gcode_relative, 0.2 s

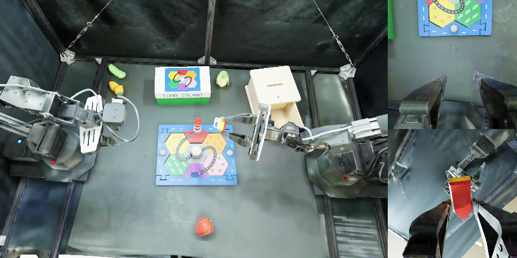R 23 -52 267, 17 98 -5, -77 10 -63, 27. L 0 249 211, 8 -41 -91, -99 -10 -4, 36. Camera -271 19 890, 41 1 -91, 5 -100 1

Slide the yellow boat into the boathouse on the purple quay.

T1 G91 G1 X-6.4 Y3.1 Z-0.3 A1.4 B2.2 C0.5 S0.0
T2 G91 G1 X0.0 Y0.0 Z0.0 A0.0 B0.0 C0.0 S37.1
